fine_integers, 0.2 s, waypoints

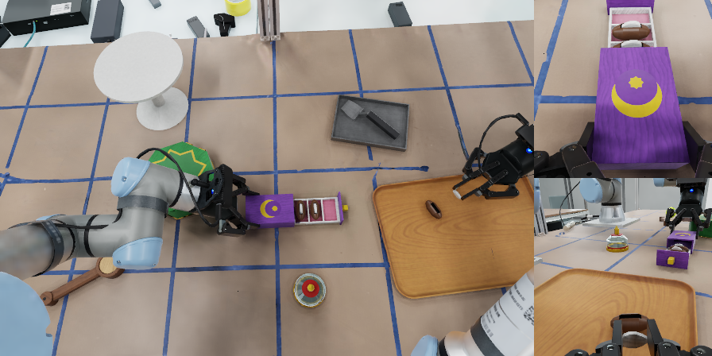R 464 -428 51, -43 87 -25, 90 44 0, 23. L 440 44 29, 0 -71 -71, -100 -1 0, 71. Camera 180 -19 796, 41 4 -91, -2 -100 -5
46427,-42785,5143,-10020,-16113,-7743,2271,43982,4428,2920,17679,-17545,7308,7116

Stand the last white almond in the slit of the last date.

44681,-39437,4959,-10046,-16176,-7702,2219,43977,4419,2928,17679,-17545,7308,5162
